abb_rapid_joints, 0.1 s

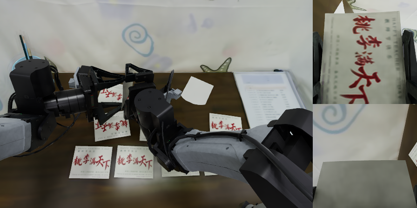R joints 38 97 33 50 19 106, 380 -2 141, 92 31 -22, -27 12 -95, 98. L joints -10 93 39 28 61 -80, 336 23 158, 29 -93 -21, 28 -13 95, 89. Camera 62 -15 580, 48 -11 -87, -11 -99 6
T_ROB_R: MoveAbsJ [37.9,96.7,32.8,50.5,18.6,106.0], vmax, fine, tool0;
T_ROB_R: g_MoveTo 97.8;
T_ROB_L: MoveAbsJ [-9.7,93.2,38.7,28.1,60.6,-79.7], vmax, fine, tool0;
T_ROB_L: g_MoveTo 88.8;

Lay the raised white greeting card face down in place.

T_ROB_R: MoveAbsJ [37.8,96.7,32.3,50.3,19.4,106.1], vmax, fine, tool0;
T_ROB_R: g_MoveTo 98.2;
T_ROB_L: MoveAbsJ [-9.6,93.3,38.5,28.9,59.1,-80.1], vmax, fine, tool0;
T_ROB_L: g_MoveTo 86.0;
